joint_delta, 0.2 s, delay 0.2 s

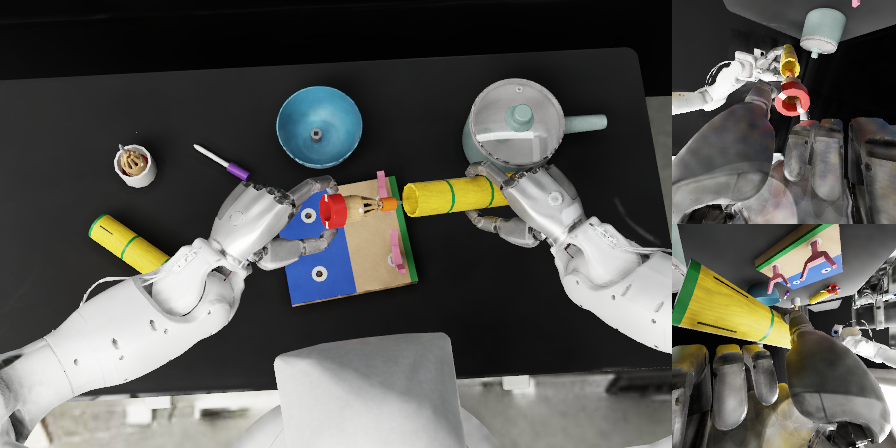R joints 133 -69 -73 110 -84 -46 3, 449 -220 178, 42 56 -72, -89 8 -46, 45, tips -59 -64 200, -56 -121 200, -30 -76 98, -10 -80 92, 9 -86 81. L joints 88 -56 -16 115 -83 -38 -3, 420 7 262, 18 -83 -53, 89 -9 45, 45, tips -49 70 195, -50 126 196, -25 80 96, -5 82 91, 13 87 82. Camera 124 27 1283, 26 -3 -96, -11 -99 0

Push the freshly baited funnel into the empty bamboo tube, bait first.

R489497527522474514463492 L491533502481499489487492t500500500m500500500
